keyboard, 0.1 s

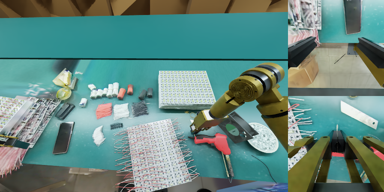R 233 611 162, 0 100 0, 99 0 14, 1. L -534 474 78, 0 100 -3, 100 0 -7, 91. Camera 626, -4 84 53, 100 4 0

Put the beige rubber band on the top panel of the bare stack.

R> d2 r30 w11 x1
